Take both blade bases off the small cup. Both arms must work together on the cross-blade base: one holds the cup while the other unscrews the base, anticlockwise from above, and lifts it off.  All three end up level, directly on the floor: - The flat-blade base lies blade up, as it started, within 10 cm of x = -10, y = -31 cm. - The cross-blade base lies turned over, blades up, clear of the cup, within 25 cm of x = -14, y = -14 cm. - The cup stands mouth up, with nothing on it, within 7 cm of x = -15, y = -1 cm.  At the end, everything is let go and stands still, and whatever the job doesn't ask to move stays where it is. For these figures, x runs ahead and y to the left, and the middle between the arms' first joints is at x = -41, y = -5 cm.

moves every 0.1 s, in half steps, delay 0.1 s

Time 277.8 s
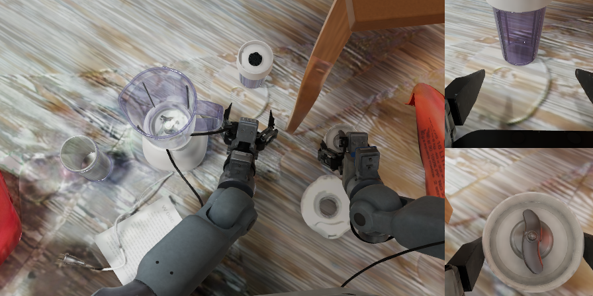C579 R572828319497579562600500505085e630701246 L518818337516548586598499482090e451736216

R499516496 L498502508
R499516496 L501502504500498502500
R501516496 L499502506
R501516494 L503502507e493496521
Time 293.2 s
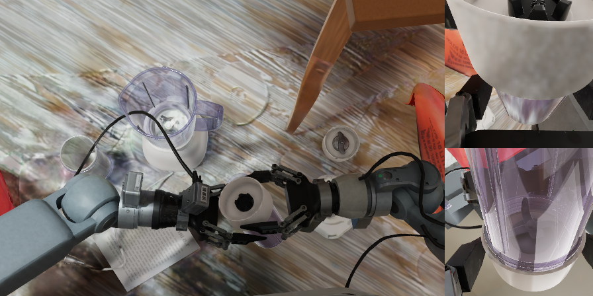C579 R506732271401492490513458410086e634701215 L521747265599510489494464407070e386693225

R502502502487468513490 L498502508510524490490e528534529
R502504502487468512490 L497504505510524490490e532534530
R499502506494482507490e482514553 L498504510505510495490
R496500507e503492531 L498504510
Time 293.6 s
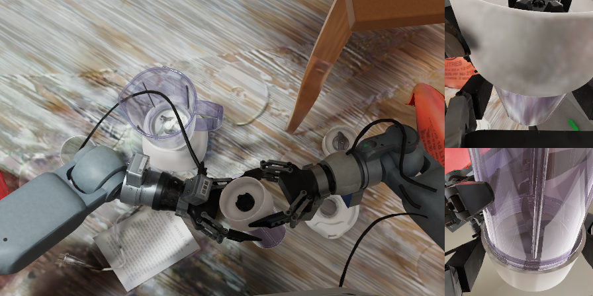C579 R506732270407480469536453420086e627710226 L521747265596505473475472407070e391699231

R497496503
R495490505
R495492503
R498496502e505494507
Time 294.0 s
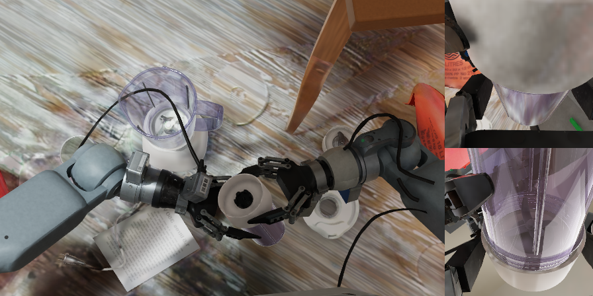C579 R506731271407480468537452420086e627709230 L521747266596505473475473407070e392699231

Re505494507
hold
hold
hold
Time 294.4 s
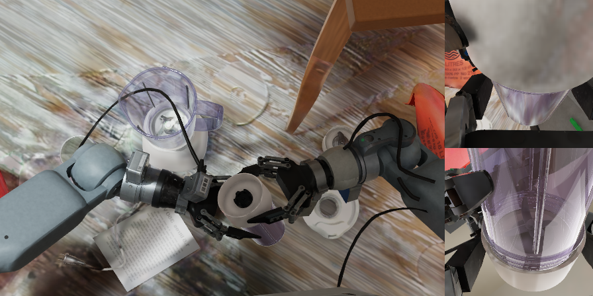C579 R506731271407480468537452420086e628708231 L521747266596505473475472407070e392699231

hold
R498492502 L502504498
R495488503 L503508497
R490478506 L508518492
R488472510e510486521 L511528488
R497476512501504496490e520476513 L503532486
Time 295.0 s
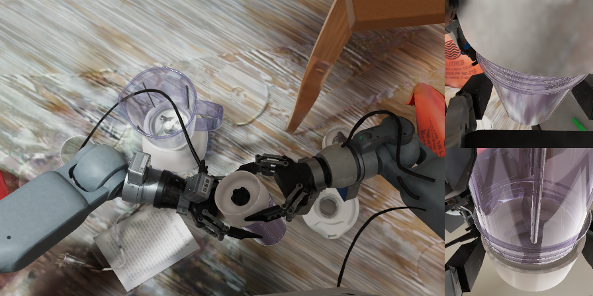C579 R504728273407480469537452420086e628707231 L522749266596505473476473407070e392700231

R507490508502508492490 L492534488
R521510505503518488490 L479534491
R534526503505526485490 L473534494
R543534499504530482490 L471542500503494507490
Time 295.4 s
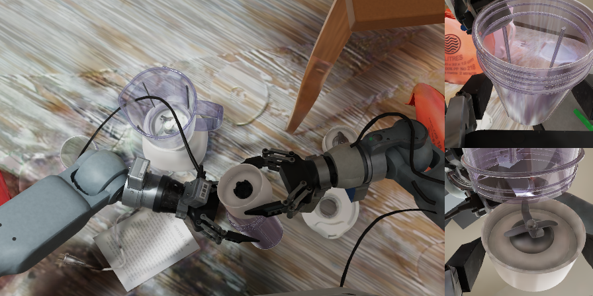C579 R507728275403487479525452416086e634700229 L520754264596505473475473407070e393701231

R543534499504530482490 L472548504504488511490
R544534497504530480490 L472554504503486513490
R544534497504530480490 L478558507505482515490e490498463
R544534495504528482490 L478560507507480516490e489498459
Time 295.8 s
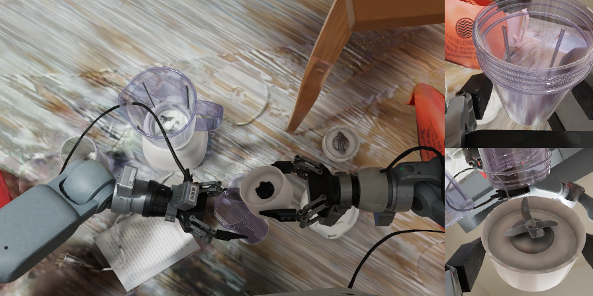C579 R516736277400502502497454411086e644685221 L514765267598514483487475404070e391700227

R544536497504528480490 L478554507507480516490
R544536497504530480490 L480554508507480516490
R542534495504530482490 L480554508507480516490
R543536493502528482490 L480554506505480515490
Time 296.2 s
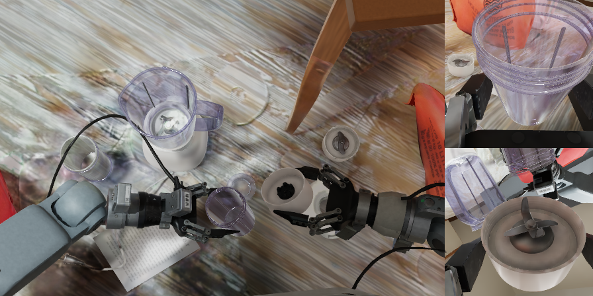C579 R526744278405515526470460413086e649670218 L510777271596526500506480402070e389699220

R542534495502528482490 L478554507507480516490
R530524494503520486490 L478556507507482516490
R519516490500512492490 L478556505505482515490e503508466
R509508496460518516490e501498488 L478556507507480516490e506512464
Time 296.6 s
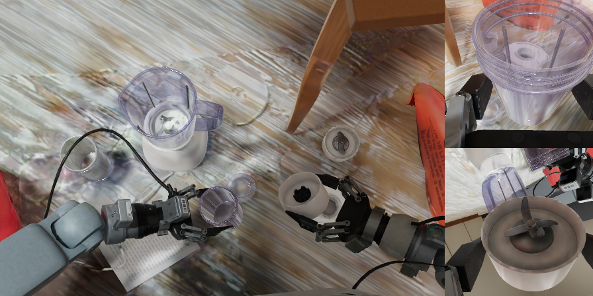C579 R534751278413525543451466420086e651662219 L505788274591537516523487404070e388698215

R501502496421526540490e499504485 L480556508507478516490
R497496497414526546490 L480556508505480515490
R498498498414524546490 L480554508505482515490
R498496500414526546490 L482554506505484513490
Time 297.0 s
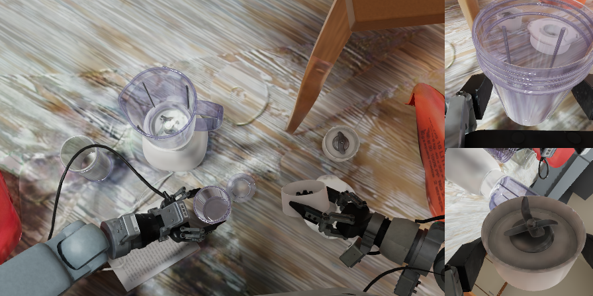C579 R534752278415526545455418463086e651662217 L500800277582547532539495408070e390701210

R500498500414526546490 L485552501504488509490
R498496498412526548490 L492550498501494506490
R500500500412526546490 L495548495
R500500498414524545490 L499544496e525528491
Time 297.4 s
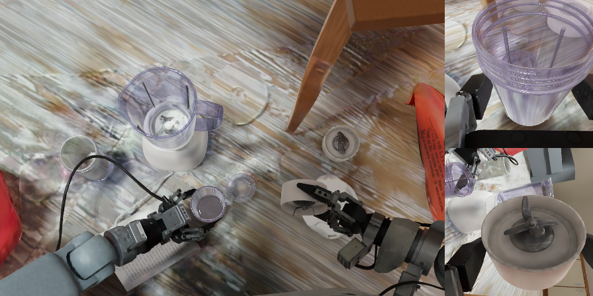C579 R534751278415526545489406533085e651663217 L497810279577550540546500411070e393705209

R500498500414526546490 L497546493e525528491
R493516492447514525490e496520481 L497544495
R489532485480500506490 L495544495
R487548485485498503490 L497530495
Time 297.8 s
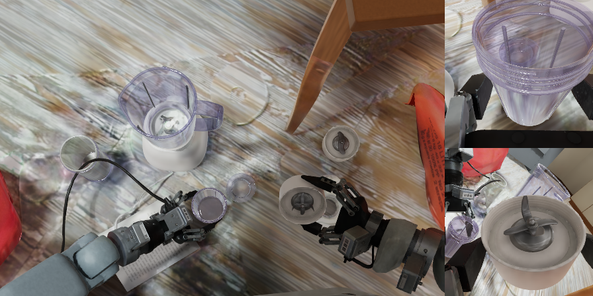C579 R533753277414527543516434573085e650666215 L497818279577550540546500411070e397710208

R484560482483498502490 L497520495
R482564480481498502490 L501512494
R482564480481498502490 L502508492
R482564480481498502490 L502504492
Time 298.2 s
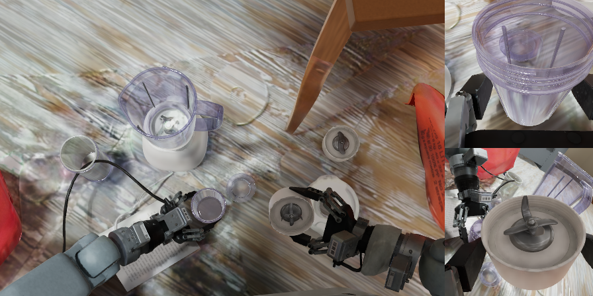C579 R529765272413531538516444582085e647676209 L497821279576551540547500412070e399712209

R480566477481498502490 L502504492
R490540488490500500490 L502504492
R490540488489500502490 L502504492
R484554482483498502490 L502504492
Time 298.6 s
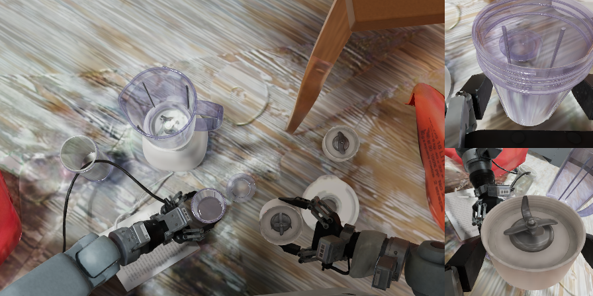C579 R525776268412534533515454588085e643685207 L497821279576551540546500411070e400712209

R479568475479498502490 L501504494
R490542488490498500490 L499504494
R491542486489498502490 L499504496
R484556482483498502490 L499504496
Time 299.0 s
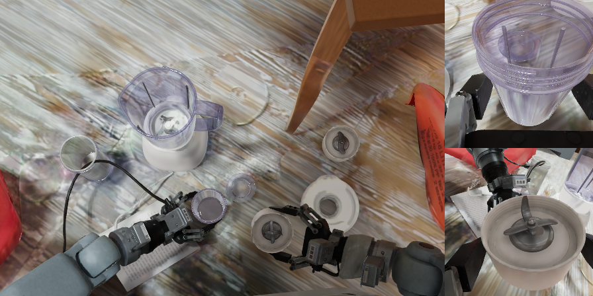C579 R522786264411536528515465592086e638693206 L497821279577550540546500411070e400712209

R479568475479498502490 L499504496
R490540488490498500490 L499504496
R491542486490498500490 L499504496
R484556480483498502490 L499504496
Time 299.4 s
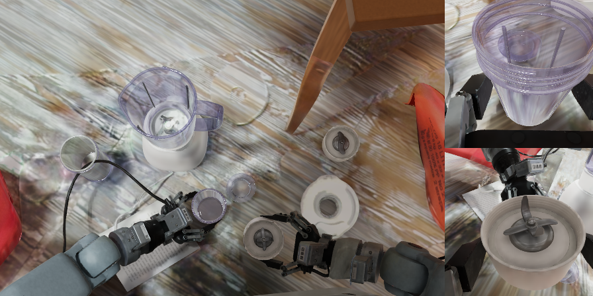C579 R518796260410538522514475596086e633701206 L497821279577550540546500411070e400712209

R479566473479498502490 L499504496
R493544486488498499490 L499504496
R492544488490498500490 L499504496
R485556482485498503490 L499504496
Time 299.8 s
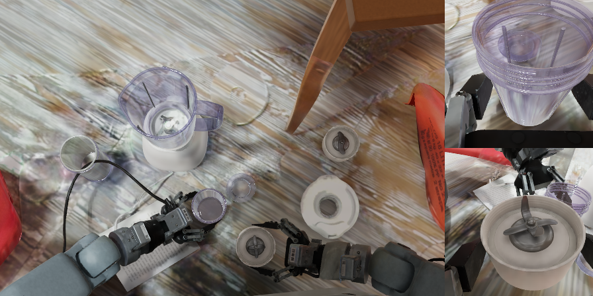C579 R515807256409539517512486598086e627708207 L497821279577550540546500411070e400712209

R481566475481498502490 L499504496
R490568481486500499490e452542502 L499504496
R496560491490500500490e457536501 L499504496
R499552494492500500490 L499504496
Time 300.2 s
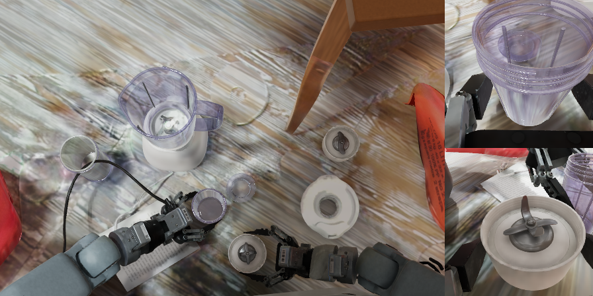C579 R510818251408539511511498599086e619716208 L497821279577550540546500411070e400712209

R505544503 L499504496
R504536501 L499504496
R504528499 L499504496
R504522499 L499504496
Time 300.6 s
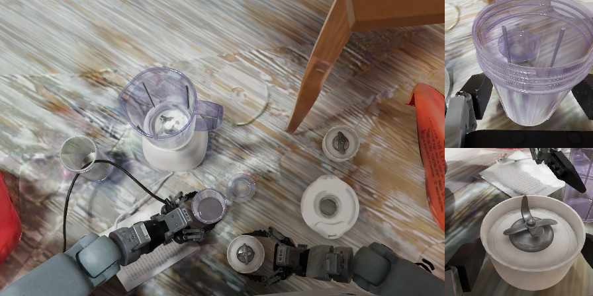C579 R510826252408539511512500599086e613720210 L497821279577550540546500411070e400712209

R502518498 L499504496
R502514498 L499504496
R502512498 L499504496
R502514498 L499504496
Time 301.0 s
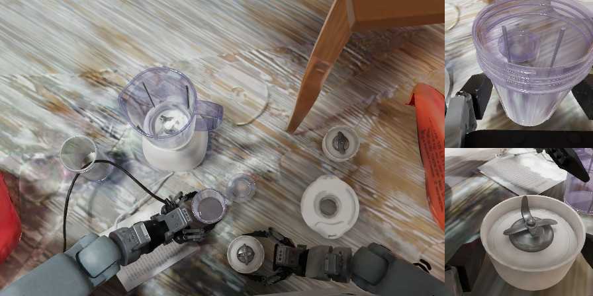C579 R510829251408539511512500599086e611722211 L497821279577550540546500411070e400712209

R500514500 L499504496
R502512500 L499504496
R502508498 L499504496
R504506499 L499504496
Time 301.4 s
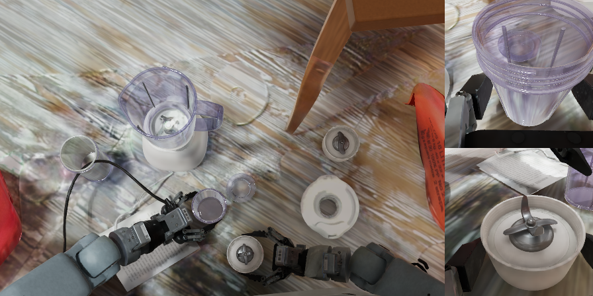C579 R510831252408538511511500599086e609723211 L497821279577550540546500411070e400712209

R504504499 L499504496
R504504499 L499504496
R504504499 L499504496
R504504499 L499504496
R504504499 L499504496
R504504499 L499504496
R504502499 L499504496
R502502498 L499504496
L499504496
R502502498500500498516 L499504496500498500532
R502502498500500498516 L499504496500498500532
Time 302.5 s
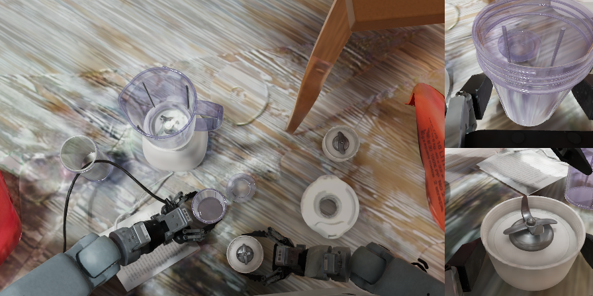C579 R510831252408539510511500599086e609723212 L497821279577550540546500411071e400712209

R500500498500500500514 L498502498500500500528
R496496501500500502505 L500494508502500500510
R496496501 L500494508
R498498502 L499496506
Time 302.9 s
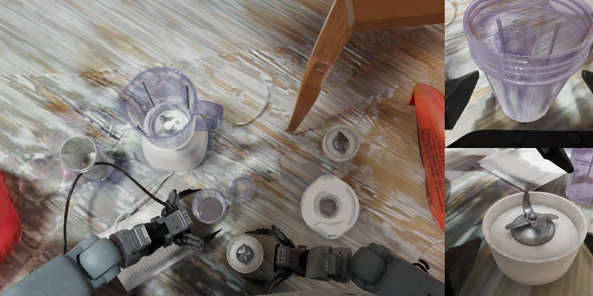C579 R511832251409540510511500599100e609723211 L497822278576551539546500411101e400712208

R498498502 L499498504
hold
R504486501 L491490496
R510476500 L481482492
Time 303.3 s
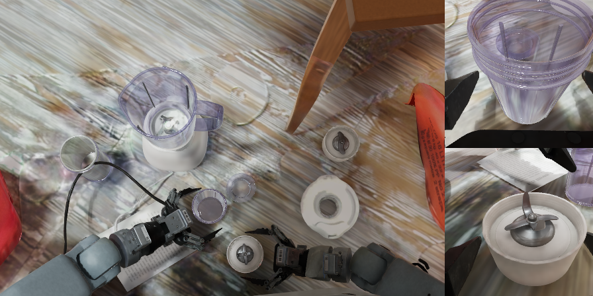C579 R511831251409539510511500599100e610722211 L497821278576551540546500411101e399711208

R523452497 L463462482
R532430495 L453444473
R534418495 L447436470
R530416494 L454434469
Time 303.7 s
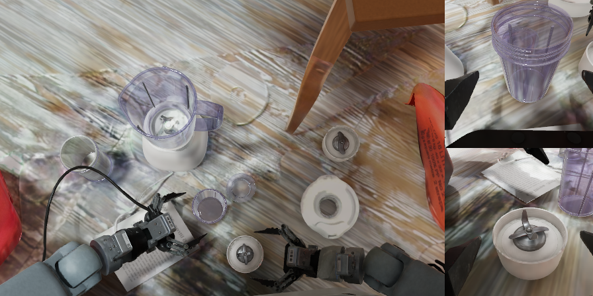C579 R517821251409540510511500599100e619716209 L487814274576552540546501411101e392703205

R521436497 L468450477
R513458497e521474480 L481468484
R504480499e506490483 L495482493
R502494498 L500494498e500500490
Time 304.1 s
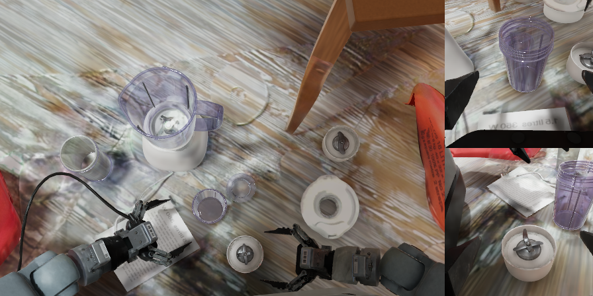C579 R521810250408539510511500599100e627708206 L481805270576551540546501411101e385693202

L504498499e504504491
L505500497
R504502499
R504502499
